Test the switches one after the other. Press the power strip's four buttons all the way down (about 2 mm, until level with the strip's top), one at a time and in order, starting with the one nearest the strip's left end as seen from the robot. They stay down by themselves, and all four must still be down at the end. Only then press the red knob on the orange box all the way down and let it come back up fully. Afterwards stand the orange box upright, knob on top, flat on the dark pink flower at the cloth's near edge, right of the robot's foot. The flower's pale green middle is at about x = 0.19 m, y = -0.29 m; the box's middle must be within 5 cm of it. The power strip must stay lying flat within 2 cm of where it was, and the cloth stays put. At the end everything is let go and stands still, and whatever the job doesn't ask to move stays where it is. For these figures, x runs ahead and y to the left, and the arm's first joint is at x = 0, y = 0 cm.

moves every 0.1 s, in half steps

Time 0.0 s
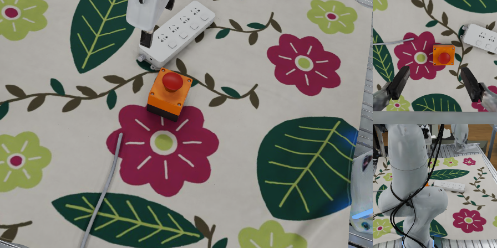C560 R508620360498600501534500594080e617519323

R502506506500500500460
R505512511500500500460
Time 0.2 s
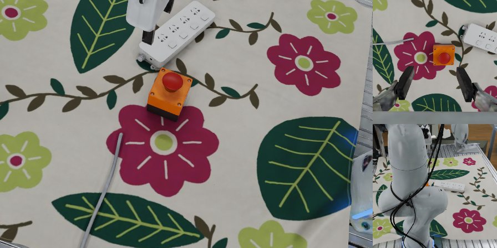C560 R508620360498600501534500594056e617519323

R510530528500500500460
R515546544500500500460
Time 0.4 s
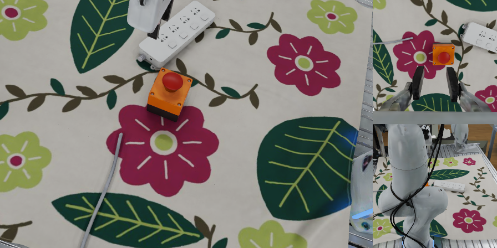C560 R509622361499600501534500594024e617519324

R521570569500500500467
R526588587500498500486
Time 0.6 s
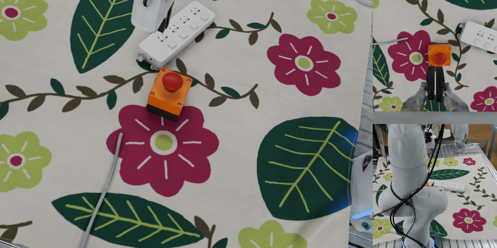C560 R510626365499600500535500594000e615519325

R532606604
R533616612
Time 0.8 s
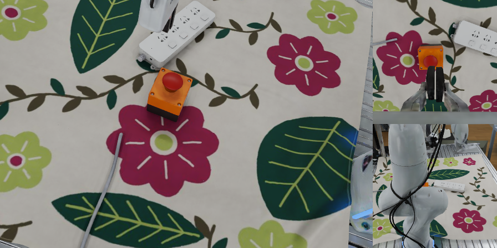C560 R513634372500600500535500594000e612520327

R535622616
R534624614
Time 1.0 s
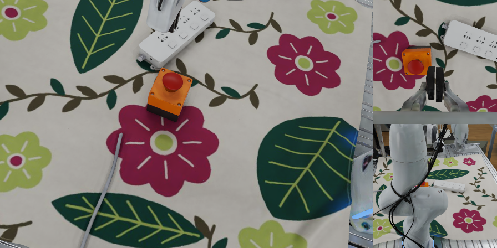C560 R516643381500600501535499594000e607522331

R530618605500496500500
R523612595
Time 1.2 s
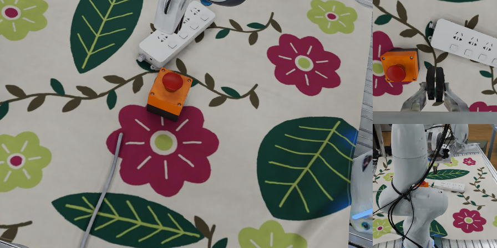C560 R520653389501600501534499594000e602524335

R514602577
R504592566
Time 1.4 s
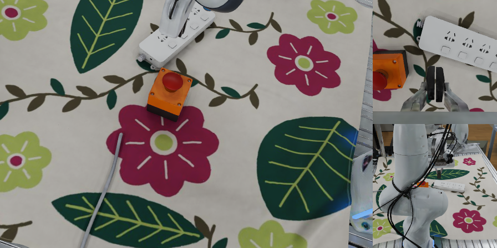C560 R523661394501600500534499594000e597526339

R497578549
R492566538499498503500
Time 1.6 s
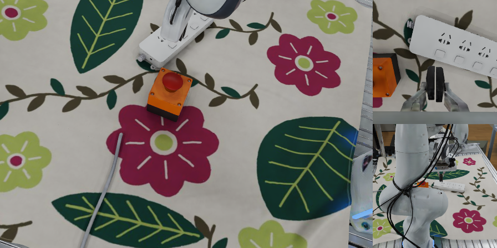C560 R524667397502600500534499594000e593529342

R488548527
R485532522
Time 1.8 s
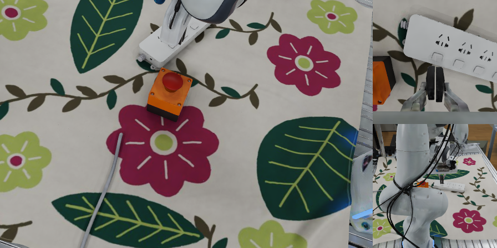C560 R524671398502600500534500594000e591531343

R486516517
R487506514
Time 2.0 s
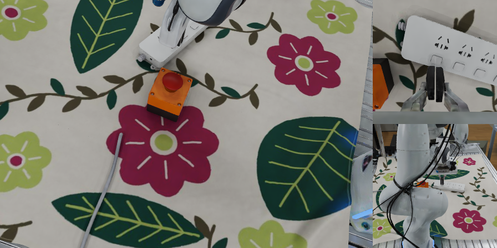C560 R524672398502600499534500594000e590532344

R488500512
R488498512
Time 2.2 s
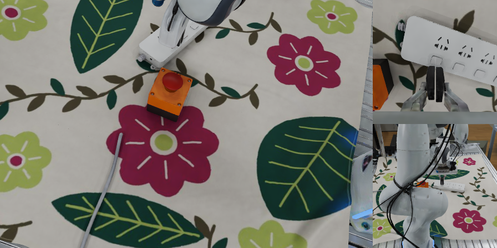C560 R523672398502600500534500594000e589532344

R490498511
R491500510
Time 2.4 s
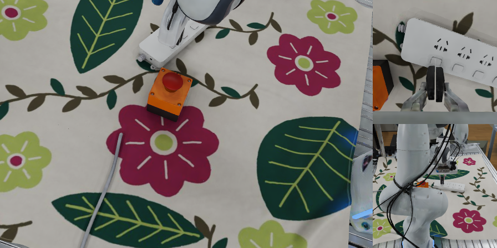C560 R523672399502600500534500594000e589532344

R492500508
R494502507
R494502507
R494502507
R494502507
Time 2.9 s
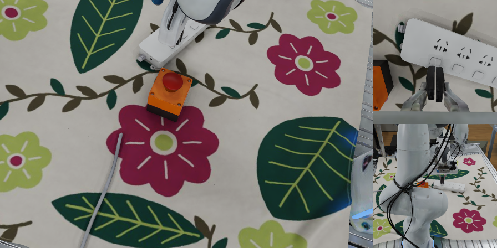C560 R523672399501600500534500594000e589532344

R494500507
R493500505
